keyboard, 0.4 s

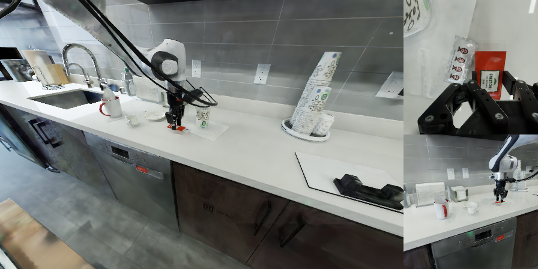R -114 315 574, -3 100 -1, -35 -2 -94, 45. Camera 359, 2 53 85, 100 -4 0

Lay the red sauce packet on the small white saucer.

> a34 r3 w33 e3 x40
